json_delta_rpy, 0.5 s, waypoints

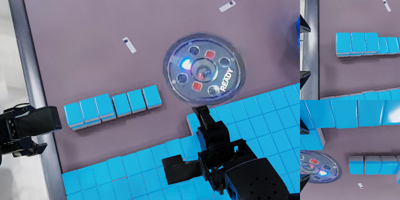R 368 -114 67, 73 2 -68, 68 3 73, 65. L 428 258 110, 23 -29 -93, -97 0 -24, 65. Camera 158 64 925, 32 -8 -94, -25 -97 0

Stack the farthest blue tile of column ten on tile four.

{"right": {"position": {"x": -5.6, "y": 1.5, "z": -4.2}, "rotation": {"roll": 0.4, "pitch": 0.1, "yaw": 0.3}, "grip": 0.62}, "left": {"position": {"x": 0.0, "y": 0.4, "z": -0.1}, "rotation": {"roll": 0.2, "pitch": 0.0, "yaw": 0.1}, "grip": 0.62}}
